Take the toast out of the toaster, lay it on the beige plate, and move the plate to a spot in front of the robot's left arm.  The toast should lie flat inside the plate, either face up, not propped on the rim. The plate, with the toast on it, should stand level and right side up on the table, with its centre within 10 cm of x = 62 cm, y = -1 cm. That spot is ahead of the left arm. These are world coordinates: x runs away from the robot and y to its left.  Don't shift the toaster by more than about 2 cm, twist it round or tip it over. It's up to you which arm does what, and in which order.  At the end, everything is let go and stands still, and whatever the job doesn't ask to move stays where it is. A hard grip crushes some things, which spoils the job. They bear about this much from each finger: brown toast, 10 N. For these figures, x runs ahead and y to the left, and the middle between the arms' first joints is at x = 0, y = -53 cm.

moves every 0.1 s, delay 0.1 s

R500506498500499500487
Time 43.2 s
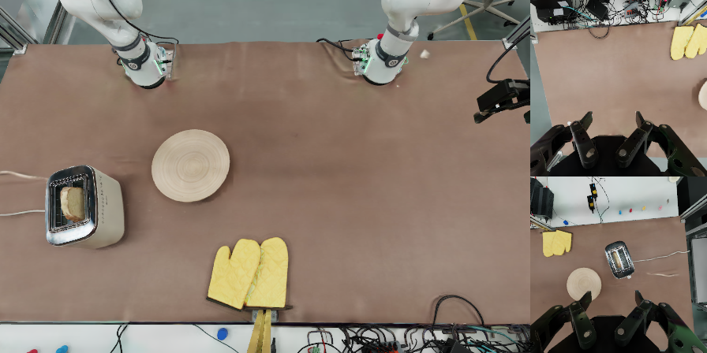C571 R350608317501599489400501504085e362570440 L616617315505600502400505503085e625572430

R500512495501498500487
R501525489501496500487
R501536484502494499500
R502537484501494499500
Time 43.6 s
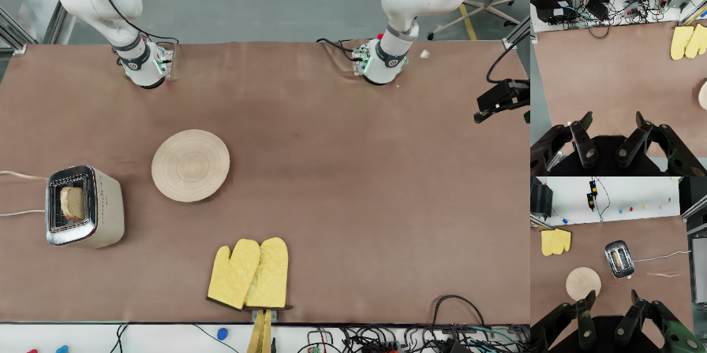C571 R350612316501600490400501503072e362570439 L616617315505600502400505503085e625572430

R503540483501493499500
R504541482501493499500
R505542482501492498500
R505543482501492498500
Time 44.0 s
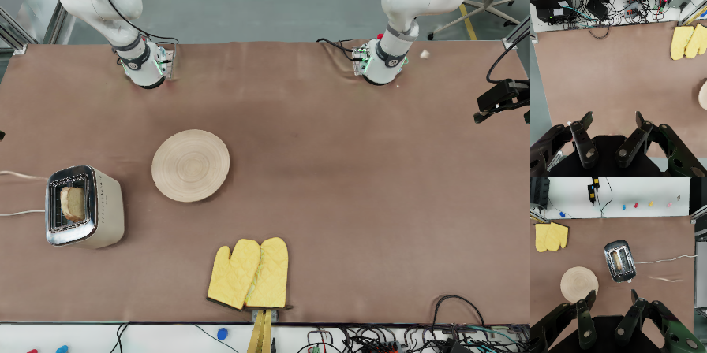C571 R350624311501600493400501497072e362571434 L616617315505600502400505503085e625572430

R505544481501492498500
R506544481501492497500
R506544480502492497500
R506544480502492497500
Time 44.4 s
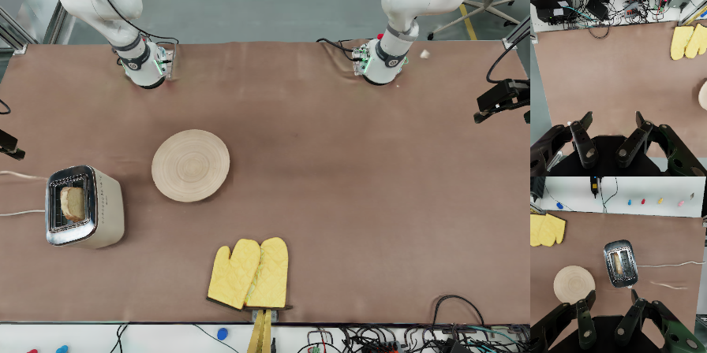C571 R350638306501600496401501490072e361573428 L616617315505600502400505503085e625572430

R506543480501492497500
R507543479501492497500
R507543479501492497500
R507543480501492497500
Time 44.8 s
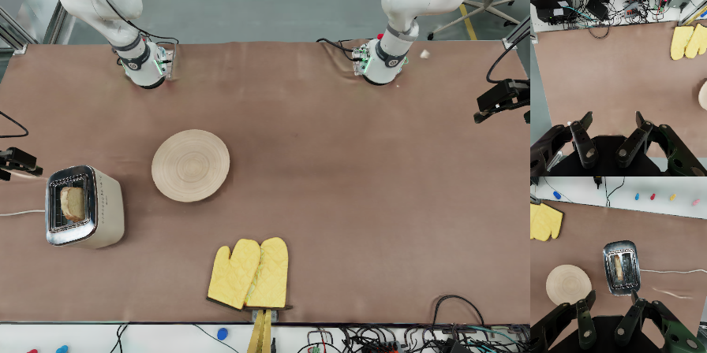C571 R350652300502600499402502483072e361576420 L616617315505600502400505503085e625572430

R507543481501493497500
R507543482501494497500
R507543483500494497500
R507543485500495497500
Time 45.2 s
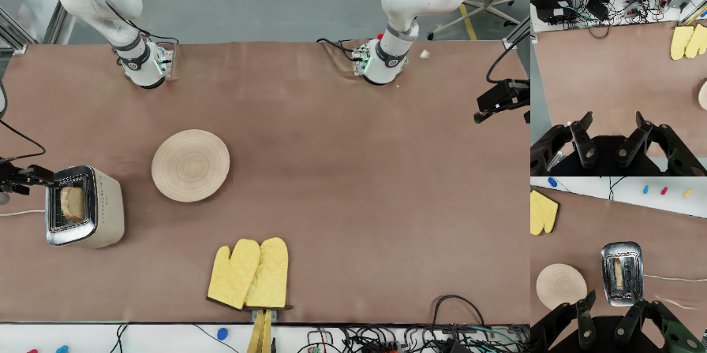C571 R350666296503600502403503477072e360579413 L616617315505600502400505503085e625572430

R507542488499496497500
R506538492499497497500
R506529495499498497500
R506523498499498497500
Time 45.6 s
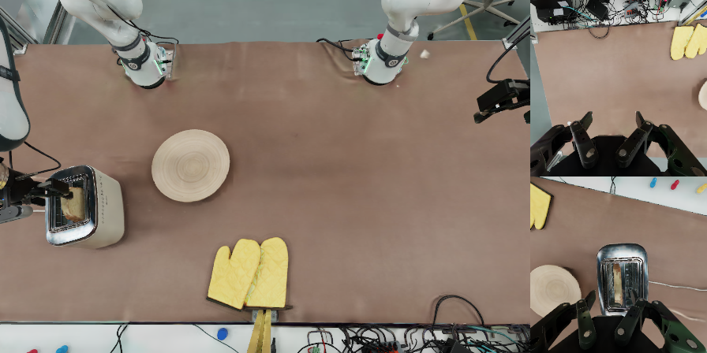C571 R350679292503600503404504474072e360583407 L616617315505600502400505503085e625572430

R506518499499499497500
R506516500499499497500
R506514500498499497500
R506512500498499497500
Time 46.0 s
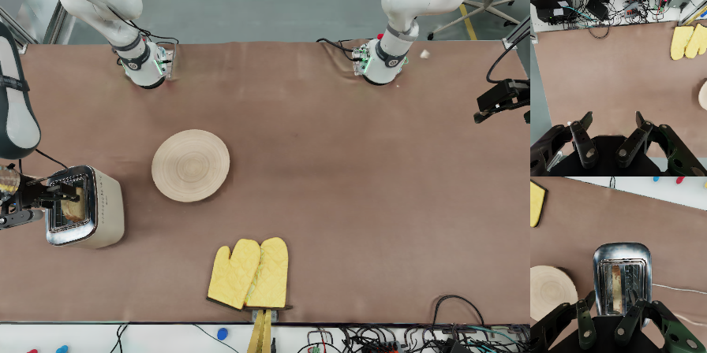C571 R350685292503600503404504473072e360585405 L616617315505600502400505503085e625572430

R506510500498499497500
R506509500499499497500
R506509500
R506510500
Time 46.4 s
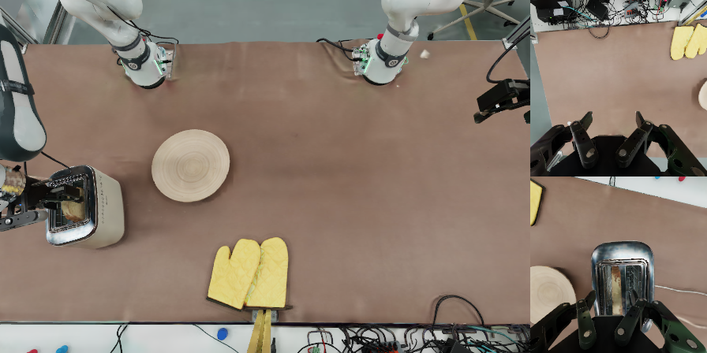C571 R350689292503600503404504473072e360585405 L616617315505600502400505503085e625572430

R506508500498499497500
R506505500498499497500
R506502500
R506500500
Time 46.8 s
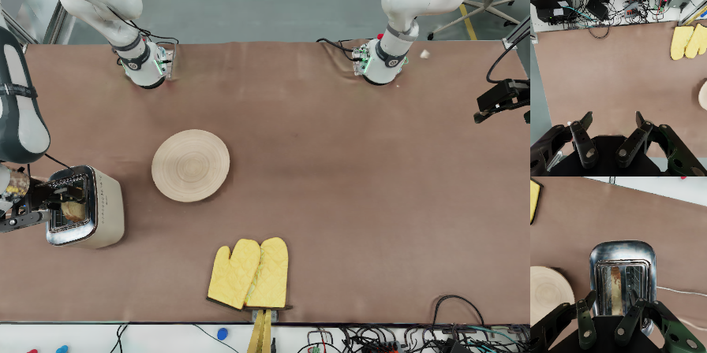C571 R350691292503600503404504473072e360586404 L616617315505600502400505503085e625572430

R506500500
R506500500
R504499501
R502499502
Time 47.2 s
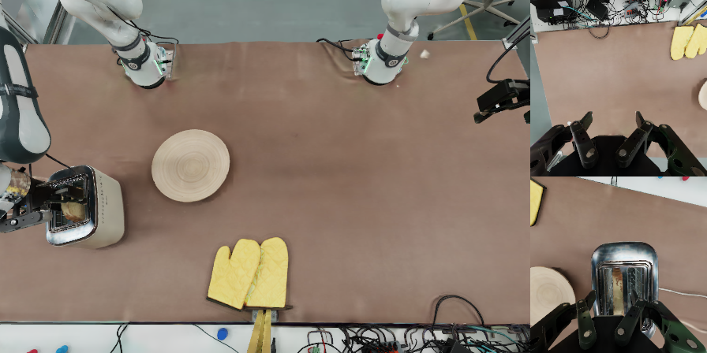C571 R352691291505600502404505472072e360586404 L616617315505600502400505503085e625572430

R500498502
R499498502
R499497502
R500497502
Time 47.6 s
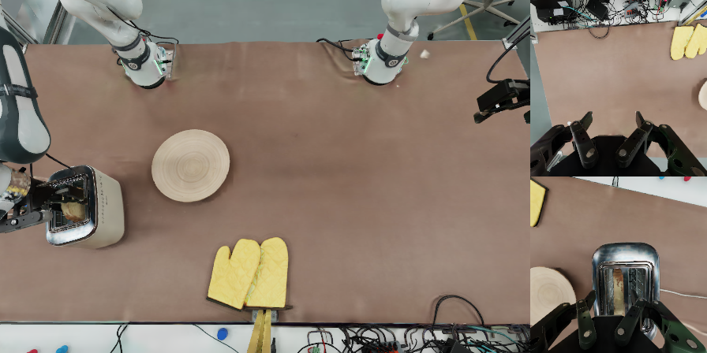C571 R352691291506600502404506472072e360586404 L616617315505600502400505503085e625572430

R501498502
R501498502
hold
hold
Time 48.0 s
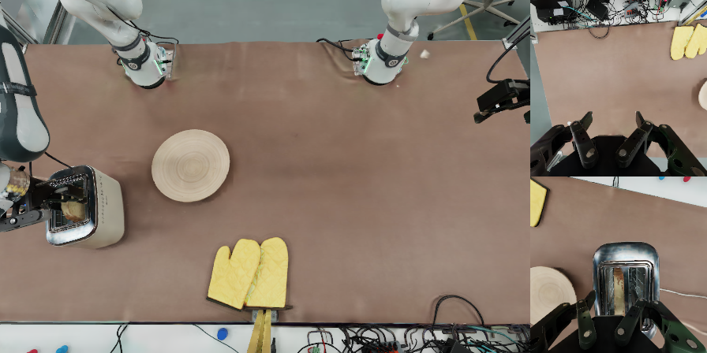C571 R352691292506600501404506472072e359585405 L616617315505600502400505503085e625572430

hold
hold
hold
R498502499501501501484
R496503500501501501484
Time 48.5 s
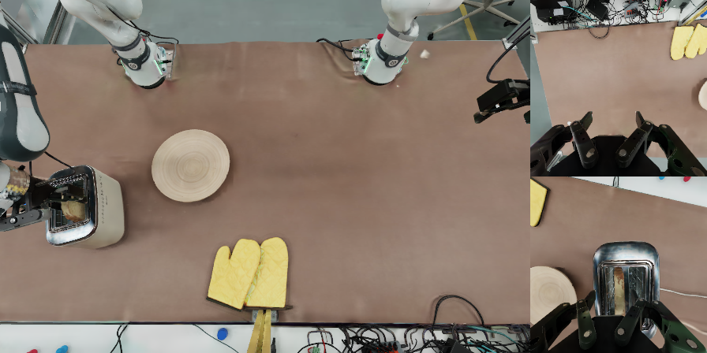C571 R352691292506600501404506472072e360585405 L616617315505600502400505503085e625572430

R496503500501501501460
R496503499501501501462
R496502499501501501465
R497502499501501501479
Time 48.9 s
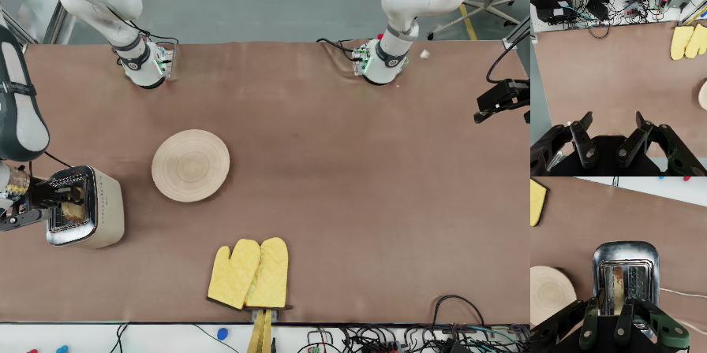C571 R352691292506600502404506472033e359585405 L616617315505600502400505503085e625572430

R497502499501501501494
R497502499
R497502499
R497502499
R497502499
R498502499
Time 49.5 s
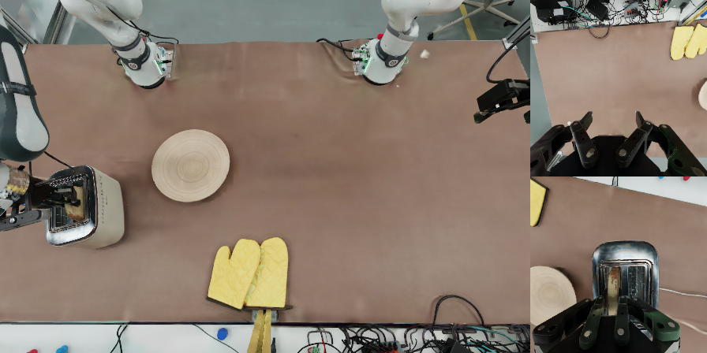C571 R351691292506600502404506472020e359585405 L616617315505600502400505503085e625572430

R498502499
R499501498
R499497499
R499493500
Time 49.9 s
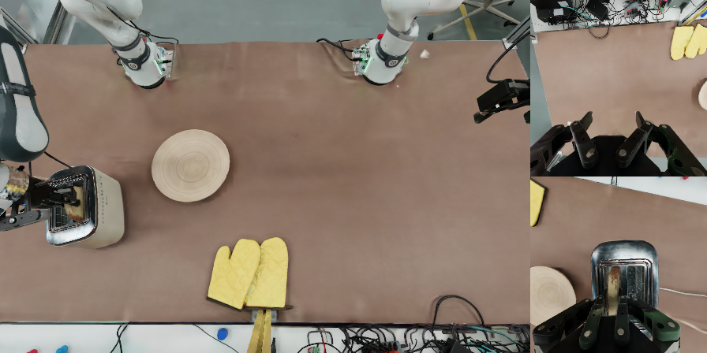C571 R351691292506600502404506473020e359585405 L616617315505600502400505503085e625572430

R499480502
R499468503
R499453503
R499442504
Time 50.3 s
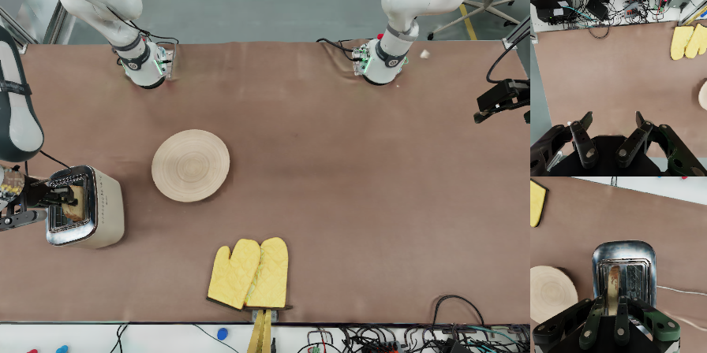C571 R351687292506600503404507473020e359585405 L616617315505600502400505503085e625572430

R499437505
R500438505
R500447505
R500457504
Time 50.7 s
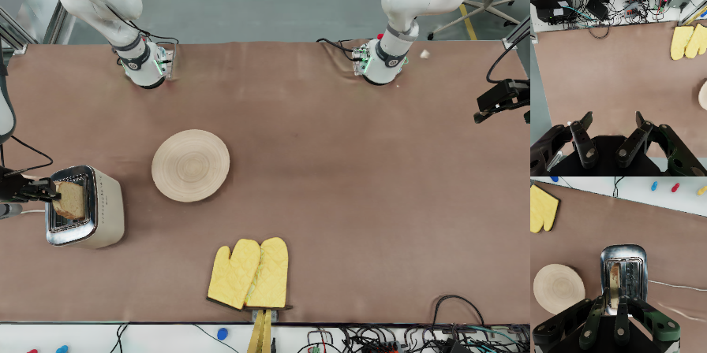C571 R351671293506600503404507473020e360582408 L616617315505600502400505503085e625572430

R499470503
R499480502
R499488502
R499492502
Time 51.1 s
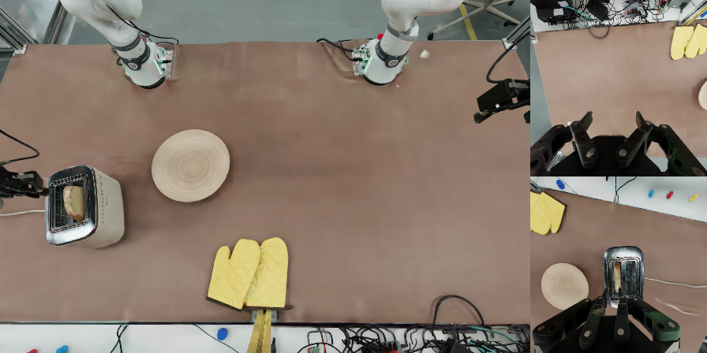C571 R351662293506600503404507473020e360581410 L616617315505600502400505503085e625572430

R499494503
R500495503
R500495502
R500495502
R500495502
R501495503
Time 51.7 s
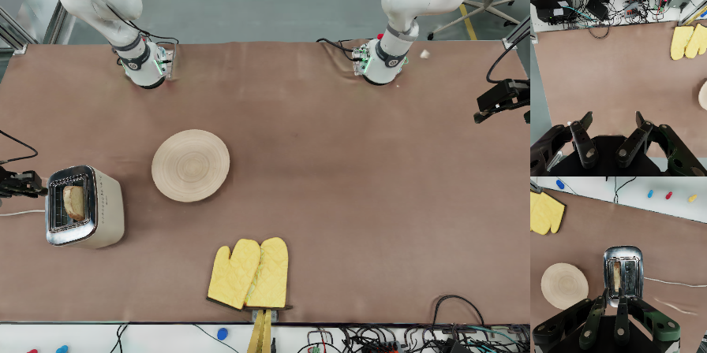C571 R350662293506600503404506473020e360581410 L616617315505600502400505503085e625572430

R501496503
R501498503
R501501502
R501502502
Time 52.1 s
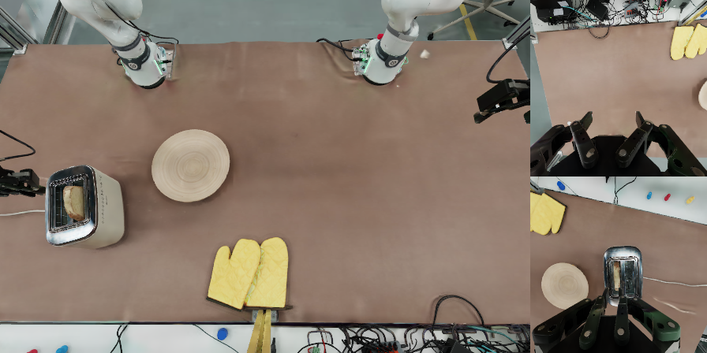C571 R350660293505600502404506473020e360581411 L616617315505600502400505503085e625572430

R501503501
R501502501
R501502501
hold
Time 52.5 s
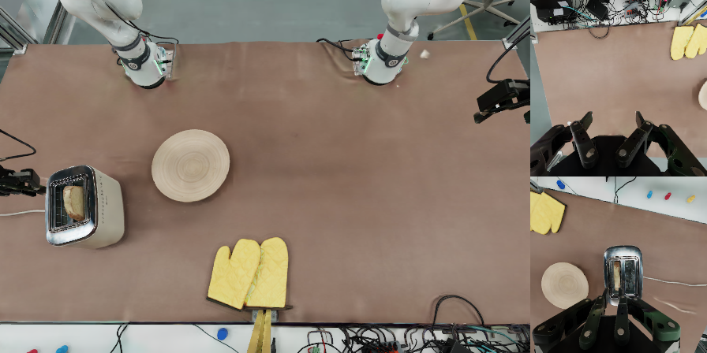C571 R350660293505600503404506473020e360581411 L616617315505600502400505503085e625572430

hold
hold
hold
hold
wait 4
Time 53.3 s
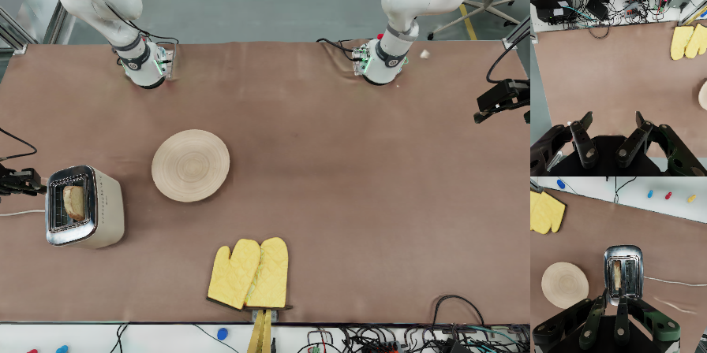C571 R351660294505600503404506473020e360581411 L616617315505600502400505503085e625572430

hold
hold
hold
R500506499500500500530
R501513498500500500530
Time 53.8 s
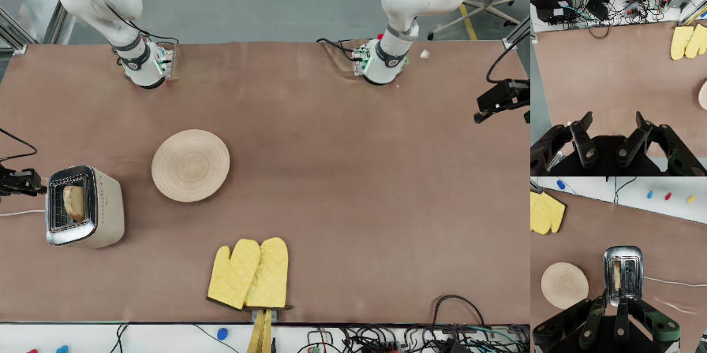C571 R351661294505600502404506473020e360581411 L616617315505600502400505503085e625572430

R501528497500500500530
R501540495500500500517
R501540495500500500505
R500544494
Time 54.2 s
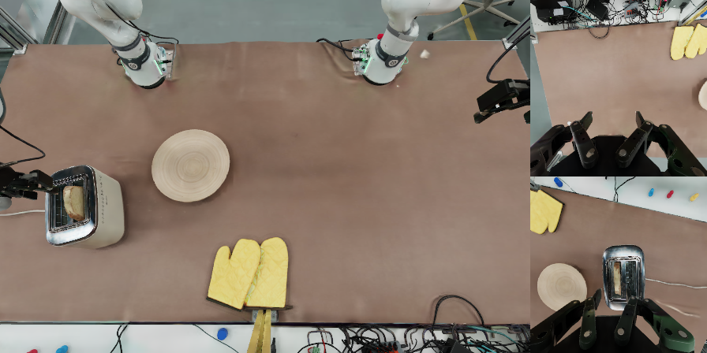C571 R351667293505600502404505473050e360581411 L616617315505600502400505503085e625572430

R500543493
R500539493
R499535494
R499529494
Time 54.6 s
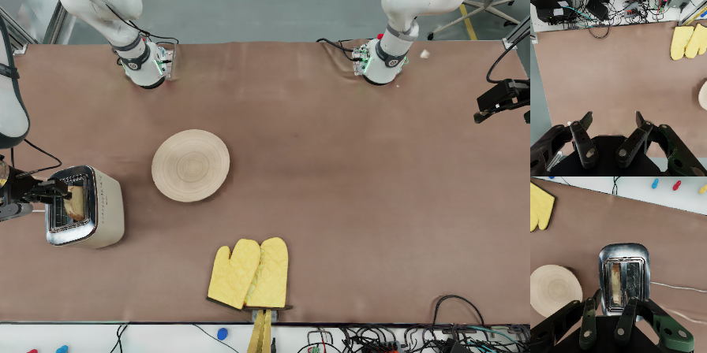C571 R351679293505600502404505473050e360582409 L616617315505600502400505503085e625572430

R499524494
R499519494
R499516494
R499514495
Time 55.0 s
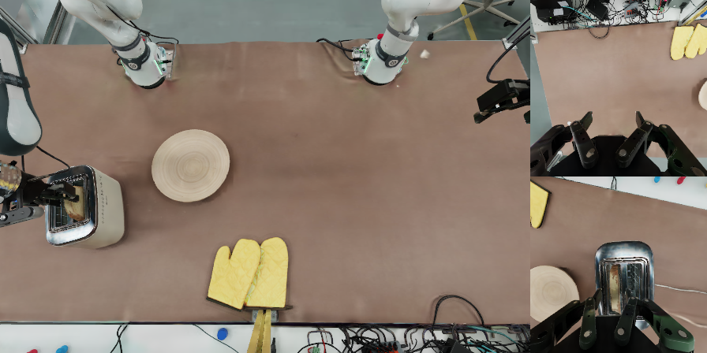C571 R351686293505600502404505473050e360584407 L616617315505600502400505503085e625572430

R499514495
R499514495
R499515494
R499513494
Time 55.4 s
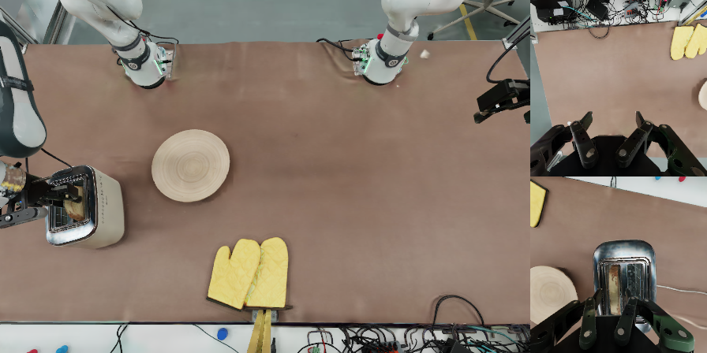C571 R351688293505600502404505474050e360584406 L616617315505600502400505503085e625572430

R499510494
R499507494
R499506494
R499505494
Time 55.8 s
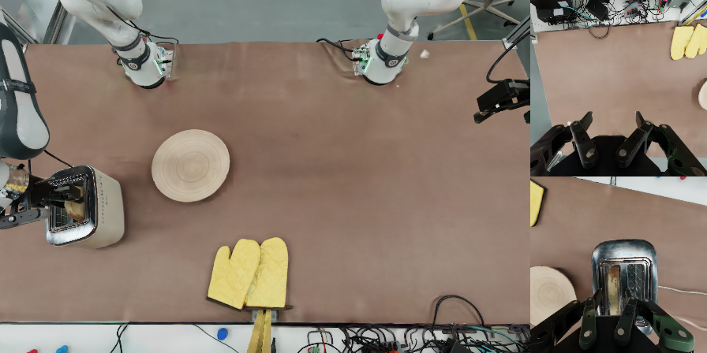C571 R351690293505600502404505474050e360584406 L616617315505600502400505503085e625572430

R499505494
R499503494
R499501495
R499499496
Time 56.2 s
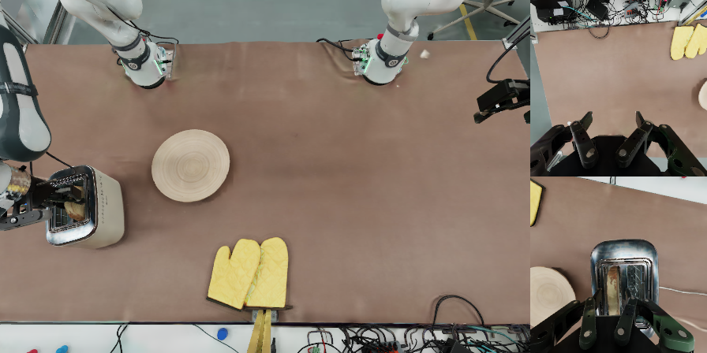C571 R351691292505600502404505474050e359585405 L616617315505600502400505503085e625572430

R500499498
hold
hold
R500499502
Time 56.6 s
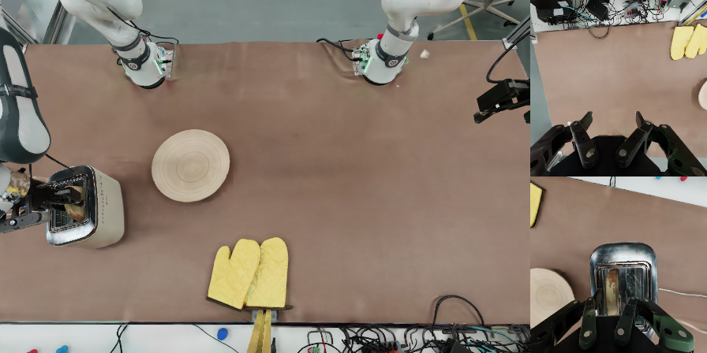C571 R351691291505600501404505473050e359586404 L616617315505600502400505503085e625572430

R500499502
R500499503
R500499503
R500499502
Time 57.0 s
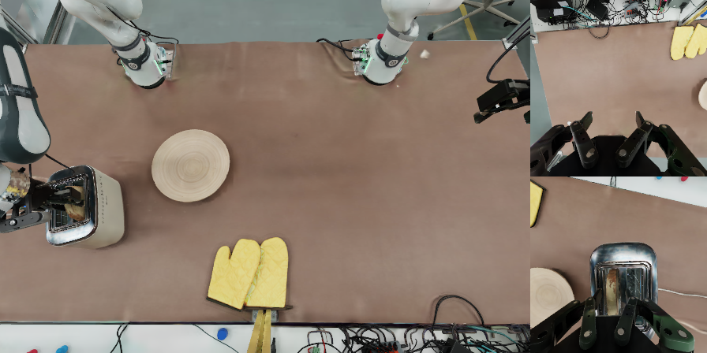C571 R351691291505600502404505473050e359586404 L616617315505600502400505503085e625572430

hold
hold
hold
R500499501499500500469
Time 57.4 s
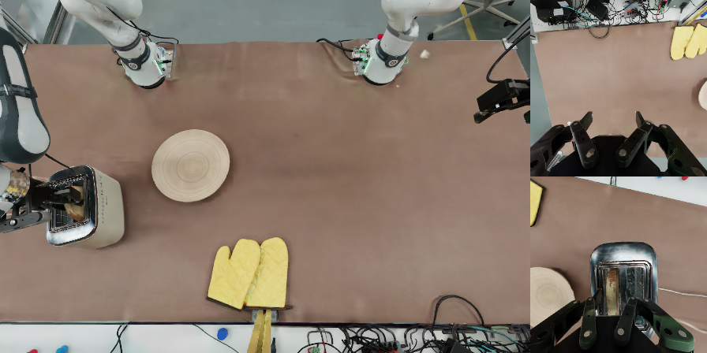C571 R351691291505600502404505473050e359586404 L616617315505600502400505503085e625572430

R501500501499500499469
R501500501499500499470
R501500501499500500485
hold
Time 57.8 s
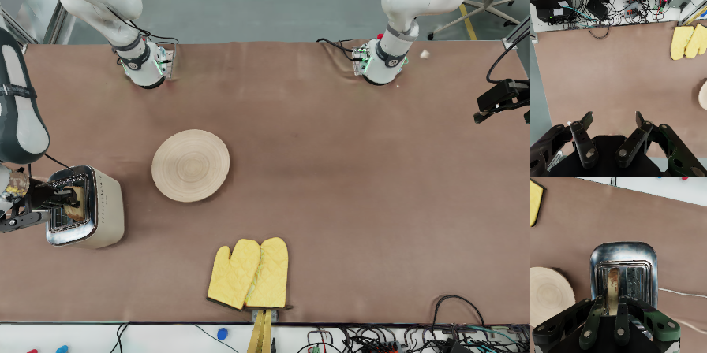C571 R351691291505600502404506473020e359586404 L616617315505600502400505503085e625572430

hold
hold
hold
hold
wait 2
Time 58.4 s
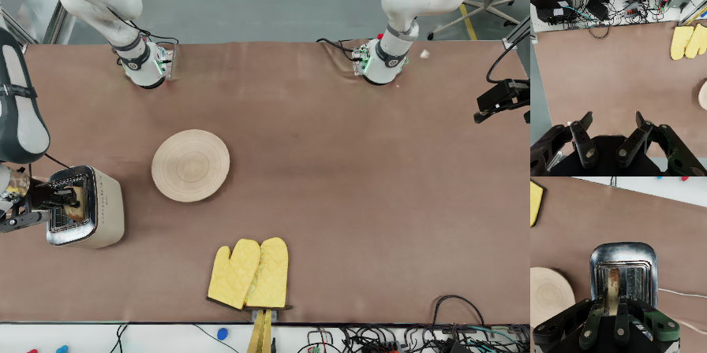C571 R351691291505600501404505473020e359586404 L616617315505600502400505503085e625572430

hold
hold
hold
hold
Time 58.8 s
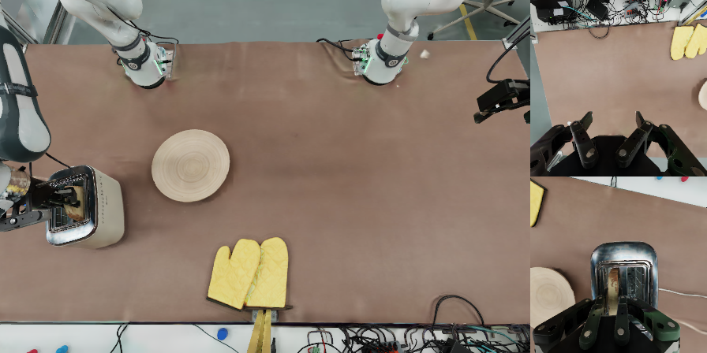C571 R351691292505600501404505472020e359585405 L616617315505600502400505503085e625572430

hold
R499496500
R499493500
R499484500
R499475500
R499464501
R499455501
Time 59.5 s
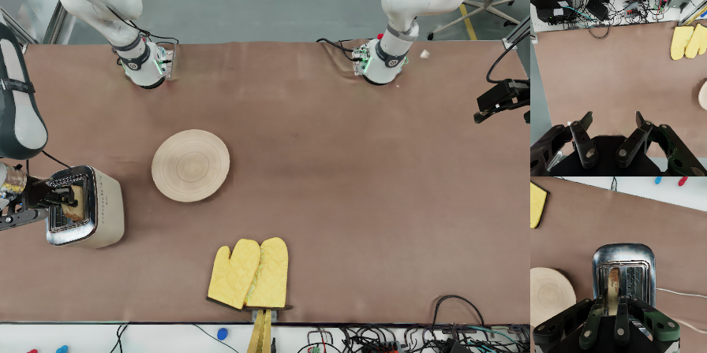C571 R351688292505600500404505472020e360584406 L616617315505600502400505503085e625572430

R499451500
R499450499
R499453498
R498457497
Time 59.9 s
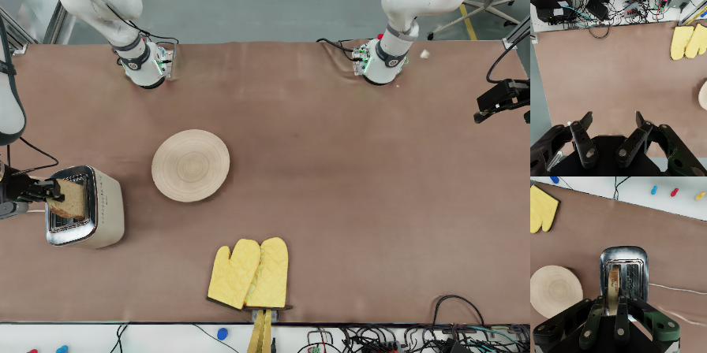C571 R351673292505600499404505472020e360581410 L616617315505600502400505503085e625572430

R498465497
R498471497
R498480497
R498486497
